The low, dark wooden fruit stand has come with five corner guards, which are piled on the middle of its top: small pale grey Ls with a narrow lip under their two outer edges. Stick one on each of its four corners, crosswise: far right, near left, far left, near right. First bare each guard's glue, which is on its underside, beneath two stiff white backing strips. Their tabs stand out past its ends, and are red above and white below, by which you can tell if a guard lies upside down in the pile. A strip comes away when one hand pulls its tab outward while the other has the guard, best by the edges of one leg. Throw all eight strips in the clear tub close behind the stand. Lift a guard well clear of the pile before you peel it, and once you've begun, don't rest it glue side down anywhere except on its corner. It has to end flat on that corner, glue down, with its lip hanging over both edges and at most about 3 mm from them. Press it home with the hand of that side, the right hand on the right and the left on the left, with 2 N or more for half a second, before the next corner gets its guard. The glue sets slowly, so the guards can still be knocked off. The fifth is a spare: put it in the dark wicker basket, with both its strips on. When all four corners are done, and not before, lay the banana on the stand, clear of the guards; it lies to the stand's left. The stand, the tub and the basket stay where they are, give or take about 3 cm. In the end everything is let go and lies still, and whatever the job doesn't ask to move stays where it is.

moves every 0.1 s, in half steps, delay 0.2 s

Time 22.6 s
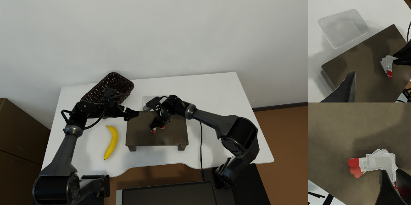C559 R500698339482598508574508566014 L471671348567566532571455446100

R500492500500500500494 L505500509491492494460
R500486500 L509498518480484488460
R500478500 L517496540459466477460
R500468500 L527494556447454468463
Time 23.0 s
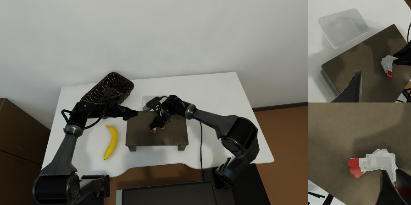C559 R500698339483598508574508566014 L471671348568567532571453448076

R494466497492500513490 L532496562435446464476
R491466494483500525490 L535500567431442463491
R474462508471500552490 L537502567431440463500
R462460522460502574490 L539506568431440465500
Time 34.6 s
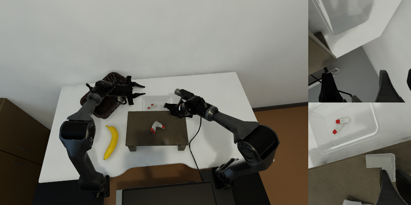C559 R521698355476592531594529485014 L483686381583547531493454589029

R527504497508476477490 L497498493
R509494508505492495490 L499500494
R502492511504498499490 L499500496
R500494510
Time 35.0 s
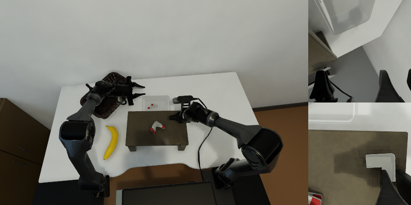C559 R530702350493594532599504512014 L483686380583547530493454589029

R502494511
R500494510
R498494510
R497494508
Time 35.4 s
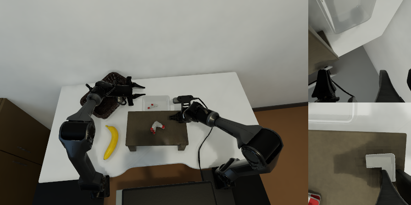C559 R530702351493594532599503513014 L483686379583547530494454589029

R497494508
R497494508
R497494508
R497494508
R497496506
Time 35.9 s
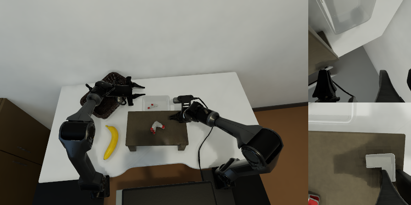C559 R531702351493594533599503513014 L483686380583547530494454589029

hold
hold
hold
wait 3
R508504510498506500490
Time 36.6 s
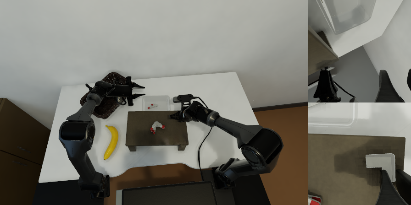C559 R530701352493594534599503513014 L483686380583547530494454589029

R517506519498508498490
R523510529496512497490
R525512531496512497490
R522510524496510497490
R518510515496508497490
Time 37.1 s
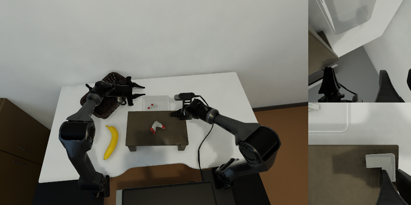C559 R533702356495594533600502508014 L483686380583547530494454589029

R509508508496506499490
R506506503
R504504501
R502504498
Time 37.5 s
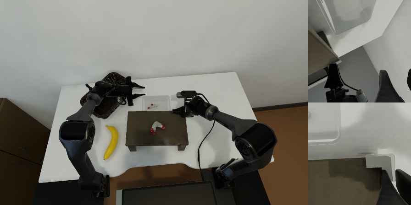C559 R536704359498595532600501504014 L483686380583547530494454589029

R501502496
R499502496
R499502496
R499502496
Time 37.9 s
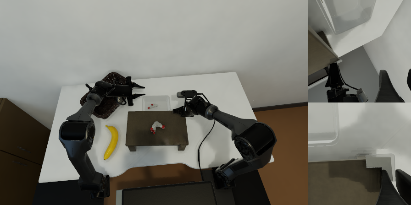C559 R536704359498595532600501504014 L483686380583547530494454589029

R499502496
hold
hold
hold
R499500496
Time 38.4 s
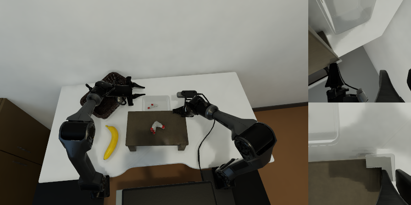C559 R536704359498595532600501504014 L483686380583547530494454589029

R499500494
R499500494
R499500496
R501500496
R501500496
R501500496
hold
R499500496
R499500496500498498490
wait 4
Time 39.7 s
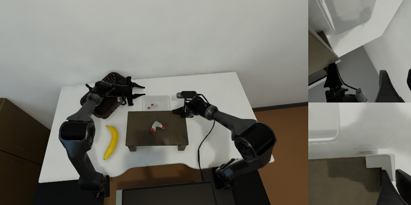C559 R536704358498595531600501504014 L483686380583547530494454589029

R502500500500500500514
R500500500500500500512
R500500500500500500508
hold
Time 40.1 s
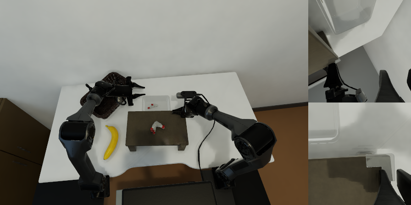C559 R536704358498595531600501504021 L483686380583547530494454589029

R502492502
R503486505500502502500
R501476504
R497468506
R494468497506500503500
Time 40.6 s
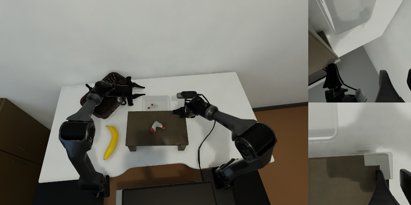C559 R536704358499595531600500504025 L483686379583547530494454589029

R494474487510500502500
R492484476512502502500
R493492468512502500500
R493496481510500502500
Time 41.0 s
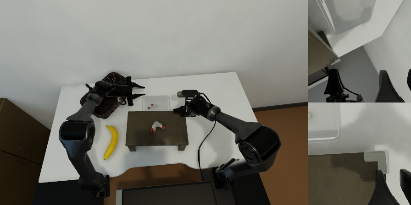C559 R536700356498594533600501504025 L483686379583547530494454589029

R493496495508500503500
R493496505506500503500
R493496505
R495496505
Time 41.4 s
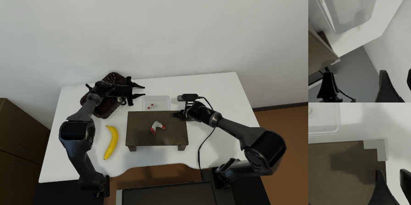C559 R536699352499593537600500503025 L483686379583547530494454589029

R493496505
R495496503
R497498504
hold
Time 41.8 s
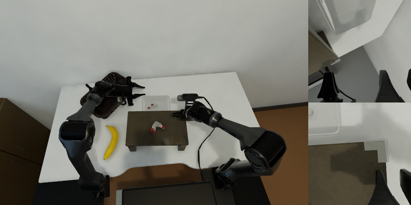C559 R535699353499593538600500503025 L483686379583547530494454589029

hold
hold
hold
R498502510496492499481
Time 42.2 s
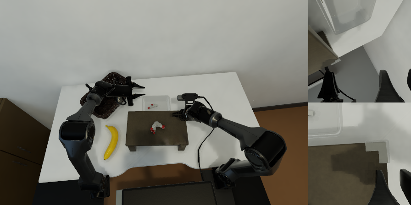C559 R535699353498592538600501503025 L483686379583547530494454589029

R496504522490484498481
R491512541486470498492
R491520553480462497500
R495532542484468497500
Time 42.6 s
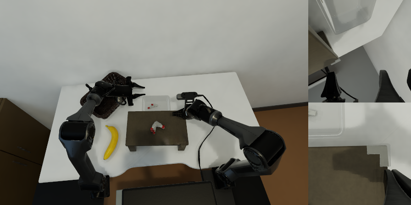C559 R535699355497593537600500509003 L483686379583547530494454589029

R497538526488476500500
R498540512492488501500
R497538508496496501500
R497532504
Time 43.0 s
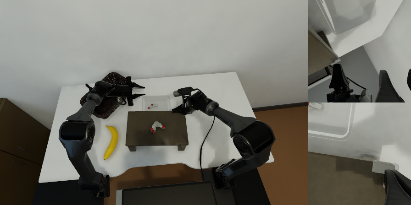C559 R533703361492595529597500525003 L483686379583547530494454589029

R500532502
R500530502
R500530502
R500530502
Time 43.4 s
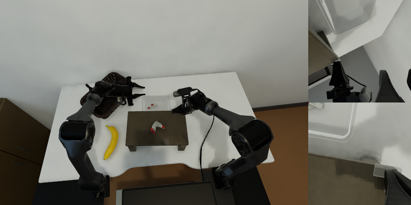C559 R533704362491595529596501526003 L483686379583547530494454589029

R500530502
R500530502
R500530502
R500530502
R500530502
R500530502
R500530502
R500530502
R500530502
R500530502
R500508500
R500488500
R500470500
R500454500
R482458487496490501540
R462468473496480501540
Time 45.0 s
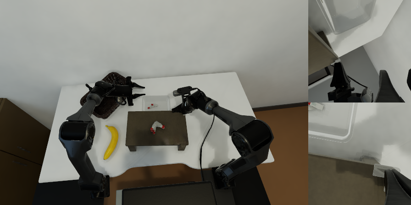C559 R533702362492595529596501526003 L483686379583547530494454589029

R427472442492456501526
R397470419489438502507
R386470399487428502500
R386474386486424501500
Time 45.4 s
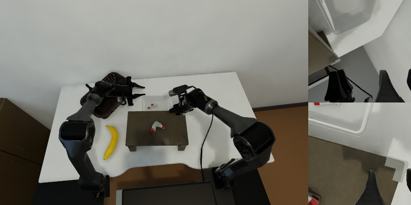C559 R526696357488596525591501540042 L483686379583547530494454589029

R412482401486438500500
R437488420488450500500
R466496451492472499500
R484502475494486499500
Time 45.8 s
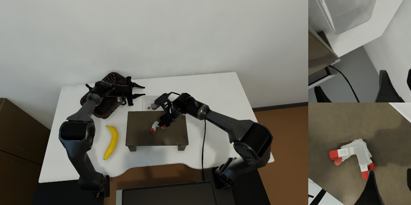C559 R508692340479597513569505572043 L483686379583547530494454589029

R494504489494496499500
R497504493
R497504493
R497504495
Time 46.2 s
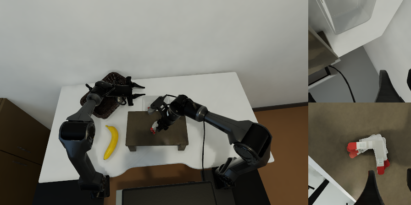C559 R505692336478597511563506578043 L483686379583547530494454589029

R499504496
R498502498
hold
hold
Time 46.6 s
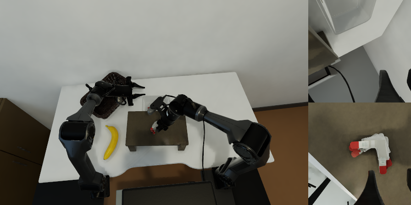C559 R505692336478597509562507578043 L483686379583547530494454589029

hold
hold
R493510507500500500480
R485520514498500502480
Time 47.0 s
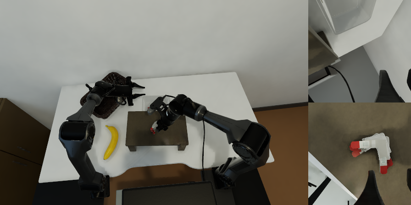C559 R505692335479597508562507578043 L483686379583547530494454589029

R478532519497500504491
R475538524
R482530521
R489520514
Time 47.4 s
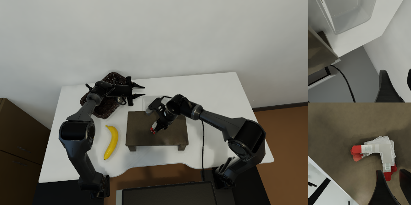C559 R503696336479598505562509578024 L483686379583547530494454589029

R496510509
R499506506
R501506504
R503506505
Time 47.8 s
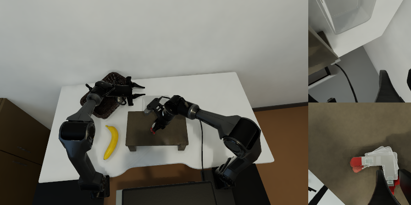C559 R501699338478597506562509578024 L483686379583547530494454589029

R503506505
R503506505
R502504502
hold
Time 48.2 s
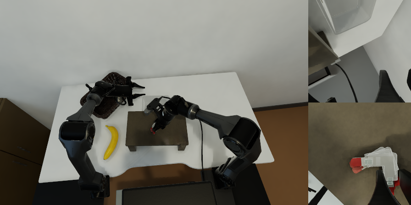C559 R501699338477597506562509578024 L483686379583547530494454589029

hold
hold
hold
R500500500500500502484
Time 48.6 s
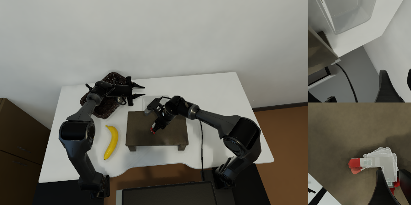C559 R501700338477597507562509578024 L483686379583547530494454589029

R500500500500500502484
R500498500500500500493
R500498500500498500494
R502492500500498500494
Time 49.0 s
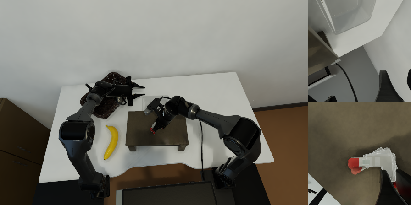C559 R501700338477597506562510578014 L483686379583547530494454589029

R502486500500498500494
R502476500
R500468500
R492466509497514508490
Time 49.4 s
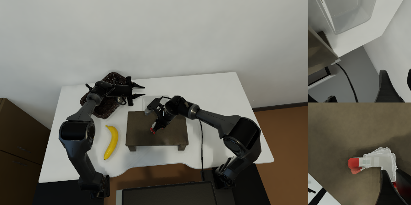C559 R501700338477597506562510578014 L483686379583547530494454589029

R485468516495530515490
R475466536489560530490
R466462553482584542490
R463462571477600547490
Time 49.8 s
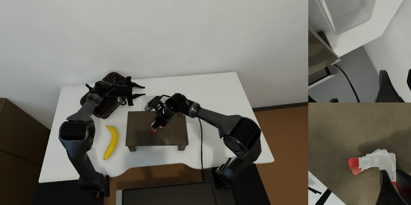C559 R500697340474597505568514572014 L483686379583547530494454589029

R466464579473604548490
R472474587469604549490
R480484590465604549490
R490492594463604546490 L506504501502502500500
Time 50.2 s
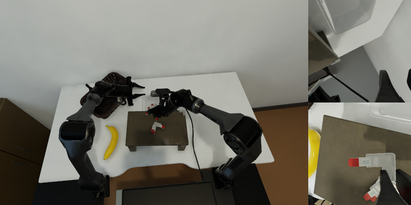C559 R496692352457589512589539524014 L483686379583547530494454589029

R497494595461604546490 L511508504
R509500599459602546490 L523514508502506500500
R517504600459602548490 L534522514502506500500
R527514600459600546490 L544530518502508500500
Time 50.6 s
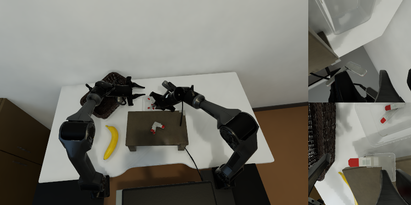C559 R497693367447581523572558463014 L483686380583547530495454588029

R534522597459600546490 L546532518502508500500
R531520579467582537490 L545532520504506501500
R526514561474564530490 L545532520504506501500
R512504537487536518490 L538526517
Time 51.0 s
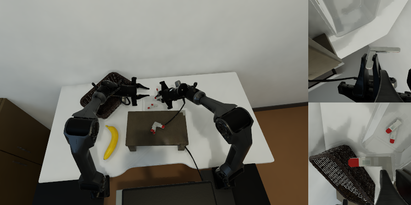C559 R503698382446576536524555420014 L489691381584548525500453588029

R502496521494516509490 L530520515502502498500
R498492510499506504490 L518512511
R497492508 L510508510
R497492506 L508506510
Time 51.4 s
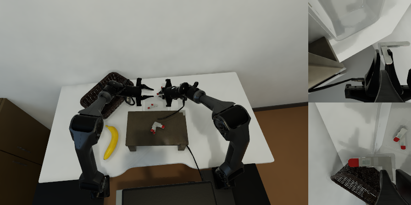C559 R506700387447574541502549413014 L494694382585548523503452588029

R499492506 L506504509
R499494506 L506504509
R499496504 L507504507
L505504507
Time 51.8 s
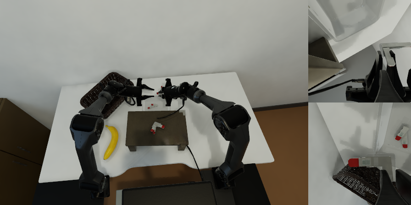C559 R506700388447574542500549413014 L495695383585548523503452588029

L503502505
hold
hold
hold
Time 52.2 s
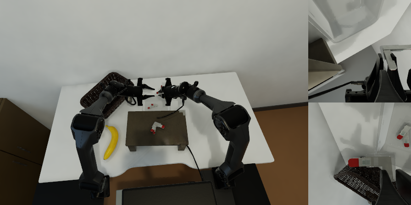C559 R506699388447574542500549413014 L495695383585547524502452588029

hold
L510504502500502502500
L517508505498502502500
L527516507
L531522508495502503500
L525522507
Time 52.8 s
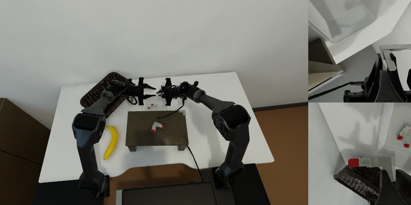C559 R506699388447574542500549413014 L497695384585547523503451587029

L517516505
L506510503
L500506502
L498504500
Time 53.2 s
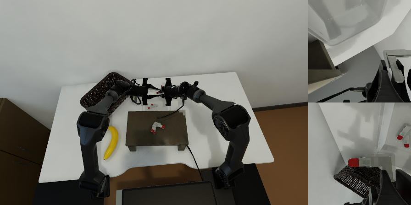C559 R506699388447574542500549413014 L502698385585548522504453588029

L498504500
L498504500498500502471
L498504500498500502471
L498504498500500502485
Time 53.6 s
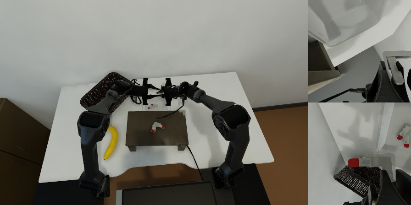C559 R506699388447574542500549413014 L502698386585548522504453588022

L498502498500500500491
L498502500500500500491
L498502498500500500491
R498500498500498500514
R500502498500498500512
R500502498500500500508
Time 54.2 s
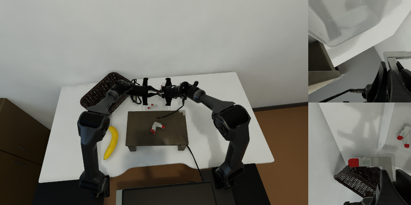C559 R506699388447574542500549413015 L502699386585548522504453588009

hold
R508488491
R517476485
R524466478
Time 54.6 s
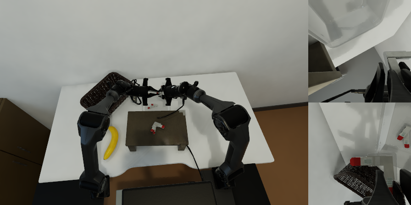C559 R506699388447574542500550413025 L502699385585549522504453588009

R529458475
R525470486488510510500 L500498502506500503491
R521484496474520520500 L500498502511502506491
R521496508450540542500 L499496504520502512491
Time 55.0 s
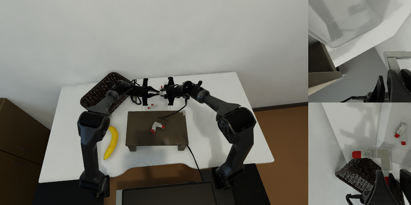C559 R509695386447574542499549413025 L502699385585549522505453588009

R519494518432554561500 L502494502530502515491
R516496525420560575500 L502492500535504520491
R509498528413560580500 L502490500537504523491
R501496529412554584500 L500488502537504523491
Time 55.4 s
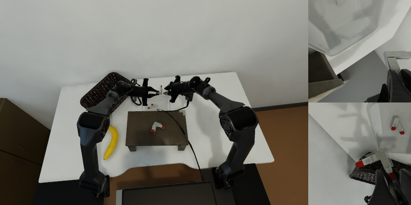C559 R514694388440571536470522407025 L501700386582551527508445583009

R495492530412550586500 L495490503537504523491
R492490525428538573500 L496490501529504519491
R488486520445528557500 L496490501524504514491
R490486510469514535500 L498490500515504509491
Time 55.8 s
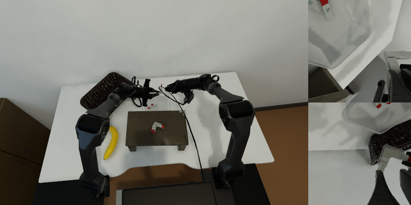C559 R515696392422555528446461426025 L501699387576555535517432571009

R491488503484506520500 L500492500509502506491
R494490499492502511500 L502492498
R494492497495500507500 L502492498
R496494497495500505500 L502492498
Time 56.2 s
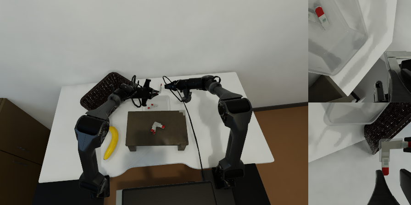C559 R514696394415546528448440439025 L500699388574556538521428566009

R496494497497500506500 L502492498
R496496499 L502494498
L500496500
hold
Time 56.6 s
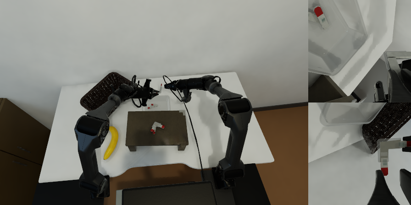C559 R514695394415544527449439440025 L500698387574556538522427565009

hold
hold
R492506499
R484514499
R470522499
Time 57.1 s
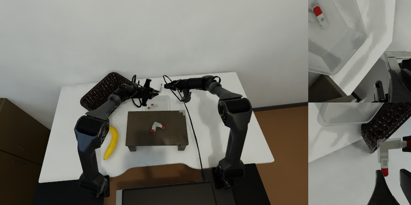C559 R513695394414544527450438440025 L500698387574556538522427565009

R462530499501500496500
R465526500
R477520502
R487510502
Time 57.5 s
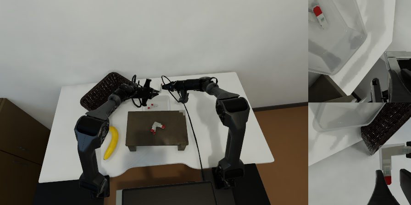C559 R510698394414543526450437441025 L500698387574556538522427565009

R495504503
R495502503
R497502504
R497502504
